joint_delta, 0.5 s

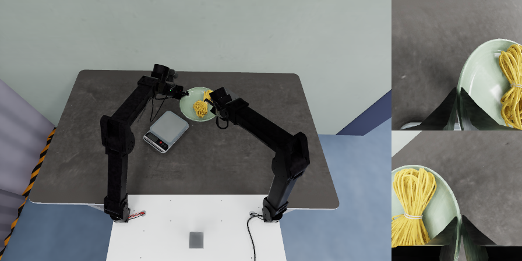R joints 33 102 85 -37 17 60, 425 -107 148, 59 4 -81, -44 -82 -36, 6. L joints -17 125 116 -41 25 -2, 521 60 150, 38 -58 -72, -50 -79 37, 5. Camera -119 -3 919, 50 0 -87, 0 -100 -1

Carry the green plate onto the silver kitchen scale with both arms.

R644586616419579636494 L614375312509573606495
